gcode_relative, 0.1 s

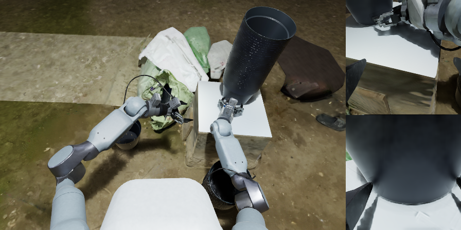R 794 -424 395, 84 -47 -27, -48 -88 1, 101. L 640 -142 483, 22 -89 -40, -97 -23 -2, 101. Camera 0 1 1349, 58 -5 -81, -3 -100 4

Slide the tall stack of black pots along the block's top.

T1 G91 G1 X2.5 Y-1.6 Z0.2
